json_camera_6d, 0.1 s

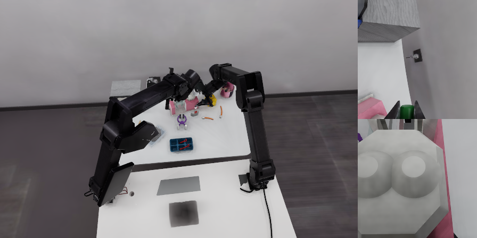R 88 -99 1053, -67 50 54, -29 -85 44, 60. L -73 -141 872, -46 -25 85, 13 -97 -21, 11. Camera 931, -2 -46 -89
{"right": {"position": [0.088, -0.099, 1.053], "rotation": [-0.682, -0.138, -0.718, -0.286, -0.853, 0.436], "gripper": 0.060}, "left": {"position": [-0.073, -0.141, 0.872], "rotation": [-0.879, -0.016, -0.476, 0.131, -0.969, -0.208], "gripper": 0.011}}

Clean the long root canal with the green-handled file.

{"right": {"position": [0.088, -0.099, 1.053], "rotation": [-0.682, -0.137, -0.719, -0.287, -0.854, 0.435], "gripper": 0.026}, "left": {"position": [-0.071, -0.141, 0.873], "rotation": [-0.882, -0.014, -0.470, 0.128, -0.969, -0.211], "gripper": 0.000}}
